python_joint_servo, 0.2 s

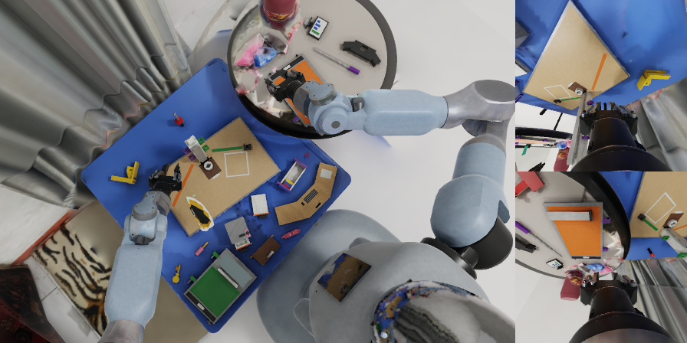R joints -35 32 -10 118 -81 27 -66, 533 -294 227, 69 -14 -71, 19 98 0, 39. L joints -19 -51 86 -79 102 -13 -6, 593 72 88, 41 -51 -76, 80 60 2, 25. Camera 267 52 1304, 10 -11 -99, -73 -69 0
right.servo_j([-0.604, 0.567, -0.171, 2.057, -1.407, 0.466, -1.150])
right.gripper.move(0.039)
left.servo_j([-0.324, -0.892, 1.499, -1.376, 1.779, -0.232, -0.105])
left.gripper.move(0.025)

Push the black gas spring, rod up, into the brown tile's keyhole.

right.servo_j([-0.606, 0.566, -0.170, 2.058, -1.403, 0.465, -1.145])
left.servo_j([-0.334, -0.959, 1.464, -1.286, 1.748, -0.317, -0.131])
left.gripper.move(0.024)
